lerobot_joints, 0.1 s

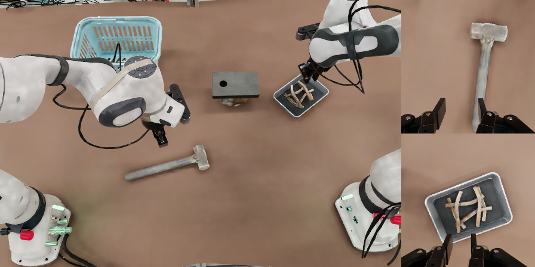R joints 12 -8 5 -147 2 140 0, 415 -400 154, -1 -1 -100, 28 -96 0, 28. L joints -30 -7 -35 -145 -6 138 12, 201 130 166, 0 0 -100, -94 -33 0, 50. Camera -245 9 1071, 45 -1 -89, -4 -100 -1
{"right_j1.pos": 12.5, "right_j2.pos": -7.7, "right_j3.pos": 4.8, "right_j4.pos": -147.4, "right_j5.pos": 2.1, "right_j6.pos": 139.8, "right_j7.pos": 0.0, "right_grip.pos": 31, "left_j1.pos": -30.2, "left_j2.pos": -7.3, "left_j3.pos": -34.6, "left_j4.pos": -145.0, "left_j5.pos": -6.5, "left_j6.pos": 138.2, "left_j7.pos": 12.0, "left_grip.pos": 56}

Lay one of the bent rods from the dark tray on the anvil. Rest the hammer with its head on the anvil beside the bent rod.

{"right_j1.pos": 13.2, "right_j2.pos": -6.5, "right_j3.pos": 5.4, "right_j4.pos": -149.7, "right_j5.pos": 2.5, "right_j6.pos": 144.3, "right_j7.pos": -0.4, "right_grip.pos": 31, "left_j1.pos": -31.0, "left_j2.pos": -1.7, "left_j3.pos": -36.8, "left_j4.pos": -142.7, "left_j5.pos": -2.1, "left_j6.pos": 140.6, "left_j7.pos": 8.2, "left_grip.pos": 56}
